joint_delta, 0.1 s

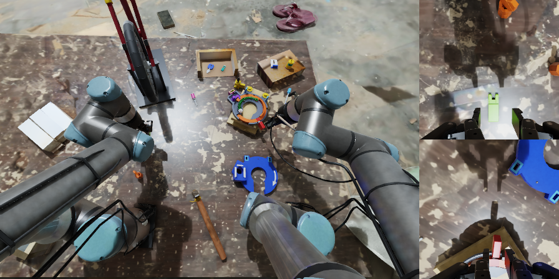R joints 69 -106 138 -131 -78 -51, 400 -258 139, 22 14 -97, -51 86 0, 24. L joints 67 -96 136 -131 -90 -25, 380 288 78, 0 0 -100, -4 100 0, 45. Camera 82 12 780, 36 -3 -93, -1 -100 2

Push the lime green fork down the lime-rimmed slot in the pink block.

L499557529415500499501
